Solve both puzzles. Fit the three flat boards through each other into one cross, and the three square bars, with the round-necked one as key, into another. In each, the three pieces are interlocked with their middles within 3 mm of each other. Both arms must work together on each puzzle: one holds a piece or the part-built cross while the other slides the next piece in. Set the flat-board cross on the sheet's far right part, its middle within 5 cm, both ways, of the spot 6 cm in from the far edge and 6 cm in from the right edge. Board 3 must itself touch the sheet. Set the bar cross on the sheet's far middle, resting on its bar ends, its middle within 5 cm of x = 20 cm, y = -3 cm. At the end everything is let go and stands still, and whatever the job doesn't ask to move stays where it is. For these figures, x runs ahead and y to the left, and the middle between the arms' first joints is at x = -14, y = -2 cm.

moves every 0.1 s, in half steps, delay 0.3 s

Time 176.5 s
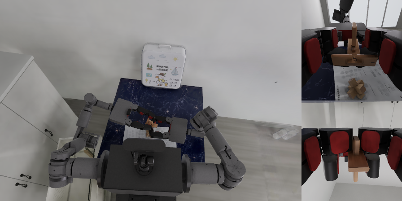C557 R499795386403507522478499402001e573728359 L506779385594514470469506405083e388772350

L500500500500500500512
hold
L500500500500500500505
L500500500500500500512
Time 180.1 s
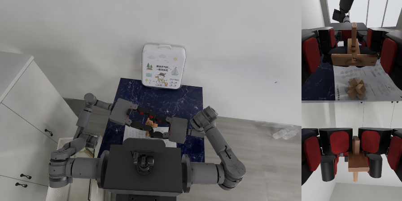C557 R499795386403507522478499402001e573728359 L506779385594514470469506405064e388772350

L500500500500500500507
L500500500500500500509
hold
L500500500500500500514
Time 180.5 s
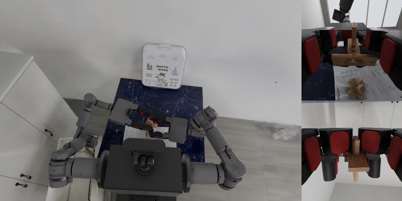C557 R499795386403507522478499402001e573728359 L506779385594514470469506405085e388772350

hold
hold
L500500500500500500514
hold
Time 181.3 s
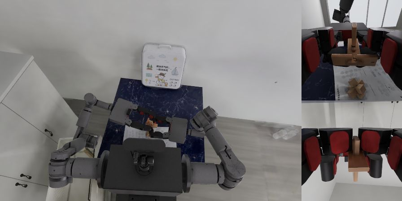C557 R499795386403507522478499402001e573728359 L506779385594514470469506405084e388772350

hold
L500500500500500500506
L500500500500500500507
hold
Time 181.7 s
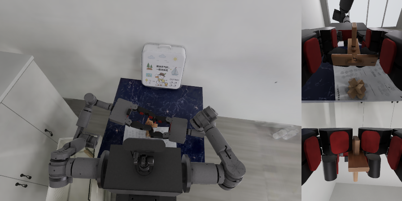C557 R499795386403507522478499402001e573728359 L506779385594514470469506405082e388772350

L500500500500500500514
hold
hold
L500500500500500500513
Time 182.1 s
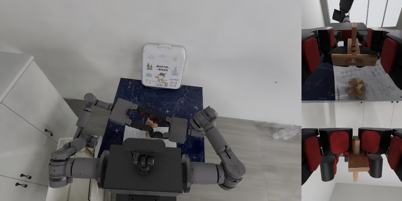C557 R499795386403507522478499402001e573728359 L506779385594514470469506405076e388772350

hold
L500500500500500500512
hold
hold
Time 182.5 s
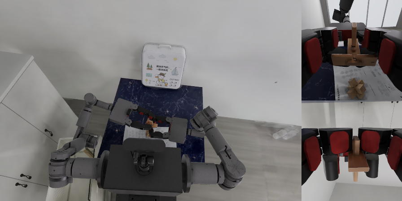C557 R499795386403507522478499402001e573728359 L506779385594514470469506405085e388772350

L500500500500500500517
hold
L500500500500500500507
L500500500500500500506
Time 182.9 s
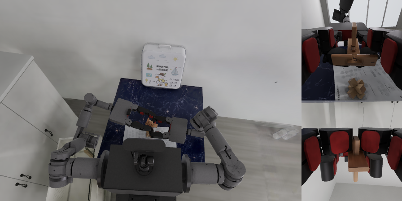C557 R499795386403507522478499402001e573728359 L506779385594514470469506405074e388772350

hold
L500500500500500500512
hold
hold
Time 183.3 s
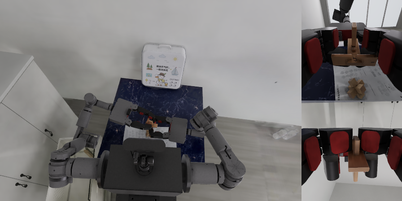C557 R499795386403507522478499402001e573728359 L506779385594514470469506405085e388772350

L486500504500500500540
L472498506500498500524
L465498505500498500508
L462502505
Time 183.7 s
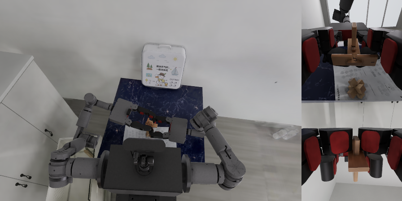C557 R499795386403507522478499402001e573728359 L505779385594514470469506405103e387772350

L469514503503500500500
L476524504
L486528504
L492528504
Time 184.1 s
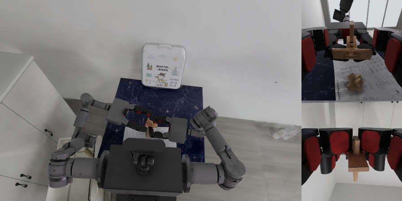C557 R499795386403507522478499402001e573728359 L499780386595514471470507405106e385772350

L497524500
L500518500
L500510500
L498504499
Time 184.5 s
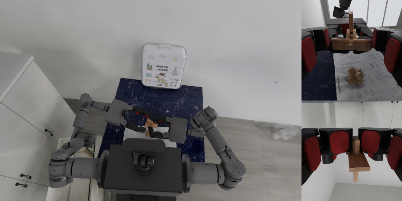C557 R499795386403507522478499402001e573728359 L497785386595514471470507405106e384772350

L500500500
hold
hold
L505500497500500500460
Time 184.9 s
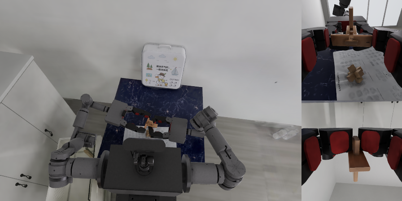C557 R499795386403507522478499402001e573728359 L497787386595514471470507405106e384772350

L512498495501502498460
L514500493500502500460
L512500495500500500460
L509500495500500500460
L509502495500500500460
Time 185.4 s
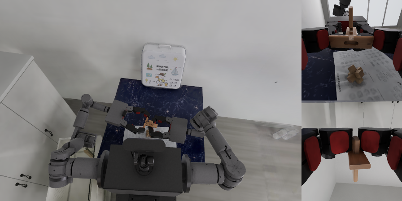C557 R499795386403507522478499402001e573728359 L498787386595514471469507405068e384772350

L505500497
hold
hold
hold
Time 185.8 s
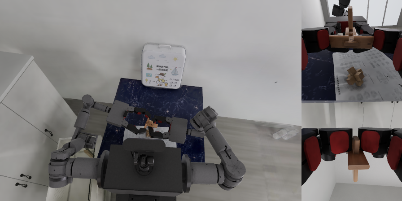C557 R499795386403507522478499402001e573728359 L500787385595514471470508405068e385773349

L502498501498498499490
L503496503
L506494502496496499490
L507490501496494499490
L503492503497494500490
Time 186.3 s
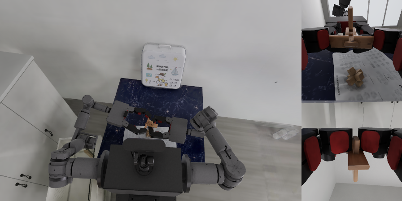C557 R499795386403507522478499402001e573728359 L500787385595514472470507405068e385774348

L497492503499494502490
L497486503
L499482502
L500482500500498497490
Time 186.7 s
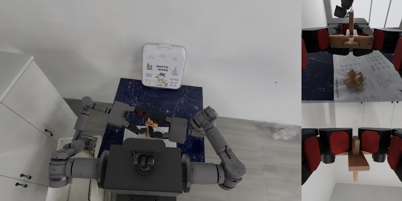C557 R499795386403507522478499402001e573728359 L501784385596513475474505404068e385776346

L502482501
L505488497
L511494493
L507496495
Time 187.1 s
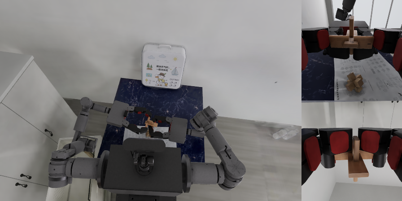C557 R499794386403506522478500402001e573728359 L501781385596513476475505403068e385777344

hold
hold
hold
L493504505
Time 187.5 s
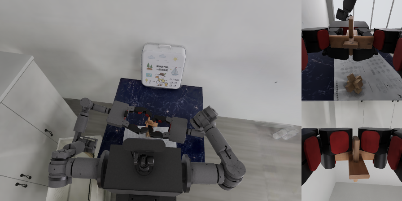C557 R499794386403506522478499402001e573728359 L502781384596513476475505403068e385777344

L487510510502498501490
L489502507
L490496502
L493492502
L496490505502498501490
